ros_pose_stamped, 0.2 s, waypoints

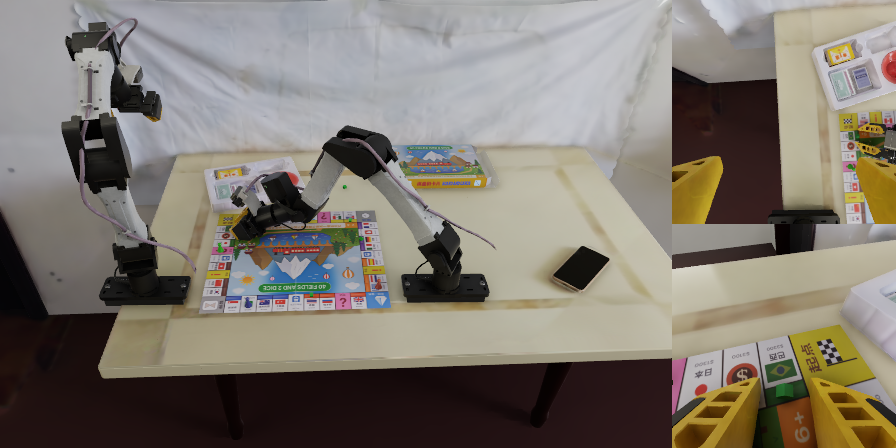R 246 173 15, 20 87 -45, 97 -22 0, 34. L 270 389 329, 48 -1 -87, -3 -100 0, 94. Camera -917 -80 923, 79 -1 -61, -1 -100 0
right_pose: {position: {x: 0.2458, y: 0.1727, z: 0.0146}, orientation: {x: -0.667, y: -0.531, z: -0.408, w: 0.327}}
right_gripper: {position: 0.0335}
left_pose: {position: {x: 0.2695, y: 0.3886, z: 0.3289}, orientation: {x: 0.968, y: -0.013, z: 0.250, w: 0.004}}
left_gripper: {position: 0.0940}

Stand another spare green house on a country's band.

right_pose: {position: {x: 0.2460, y: 0.1730, z: 0.0248}, orientation: {x: -0.666, y: -0.530, z: -0.410, w: 0.328}}
right_gripper: {position: 0.0354}
left_pose: {position: {x: 0.2696, y: 0.3886, z: 0.3291}, orientation: {x: 0.968, y: -0.013, z: 0.251, w: 0.004}}
